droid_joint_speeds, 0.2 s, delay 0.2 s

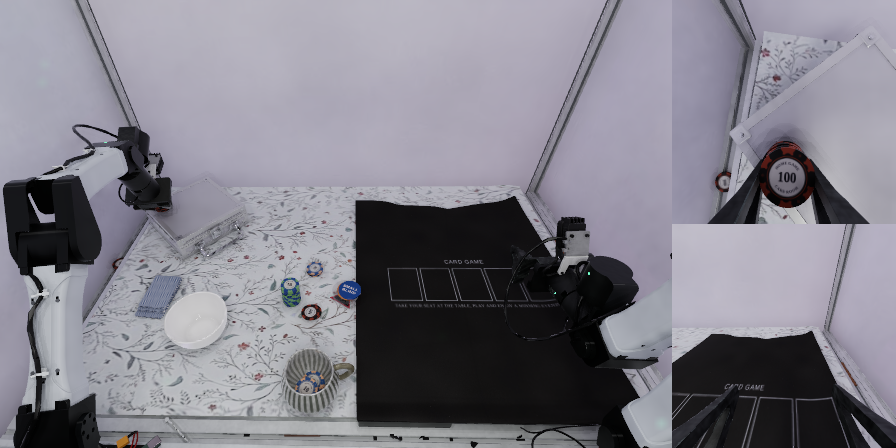R joints -3 91 13 71 -6 0, 378 -397 129, 99 7 -14, 6 -100 -2, 95. L joints 7 138 125 -48 -1 -1, 576 485 84, 44 9 -89, 17 -99 -1, 41. Camera -153 1 680, 74 3 -67, 2 -100 -2

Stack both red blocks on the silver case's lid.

[0.00, 0.00, 0.00, 0.00, 0.00, 0.00, 0.00, 0.00, 0.00, -0.06, 0.07, 0.00, 0.00, 0.70]
